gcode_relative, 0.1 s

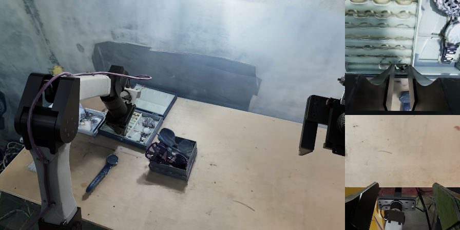R 278 -272 317, 48 2 -88, 2 -100 -1, 87. L 389 288 36, 27 -1 -96, -2 -100 1, 21. Camera -85 -79 717, 65 24 -72, 34 -94 0

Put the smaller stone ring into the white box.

T2 G91 G1 X-0.1 Y0.0 Z2.5 A0.0 B0.0 C0.0 S20.0
